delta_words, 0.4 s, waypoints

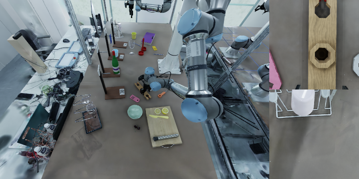R -42 762 1959, -4 100 5, -25 -6 97, 88. L 134 954 662, 0 100 0, 84 0 54, 72. Camera 996, 2 80 59, 100 -2 0

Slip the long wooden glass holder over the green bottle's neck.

L left 1 down 26 away 3 tipaway 0 close 3
